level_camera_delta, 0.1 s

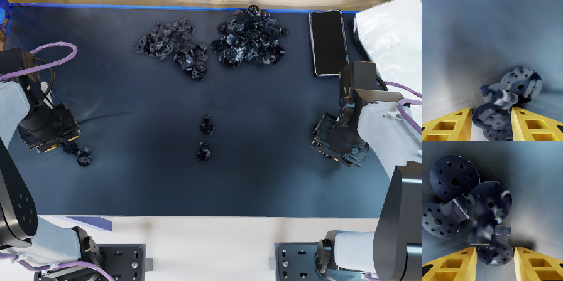R 242 842 222, 0 100 0, 86 0 -50, 27. L -311 842 249, 0 100 -1, 89 0 46, 28. Camera 854, 0 96 28, 100 0 0

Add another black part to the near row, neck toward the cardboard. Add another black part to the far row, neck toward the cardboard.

R499485493502500500488 L500481500502500501487
